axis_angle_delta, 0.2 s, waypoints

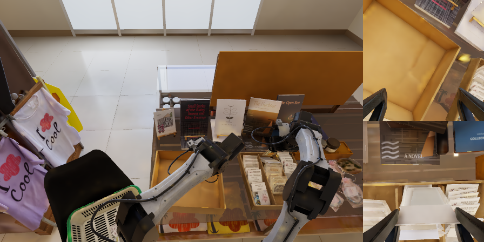R 439 -424 132, 35 -2 -94, -2 -100 1, 60. L 311 -65 221, 47 0 -88, 44 -87 24, 81. Camera -51 53 876, 67 -4 -74, -4 -100 2

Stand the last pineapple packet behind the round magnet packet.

right position: -0.4 0.3 -2.6; rotation: 0.48 0.87 -0.10 2.8; gripper: 5.4
left rotation: 0.45 0.00 -0.89 0.1; gripper: 8.2
